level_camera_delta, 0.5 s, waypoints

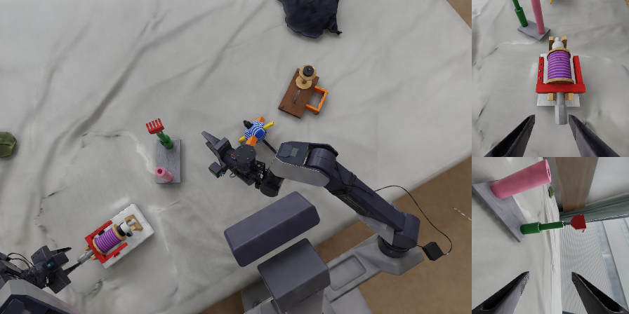R -88 929 259, -71 28 64, -14 -96 26, 60. L -466 925 -93, 24 93 27, 61 8 -79, 46. Camera 1070, 0 98 21, 100 0 0

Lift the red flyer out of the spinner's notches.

R500500500500500500501 L498509495498502500499
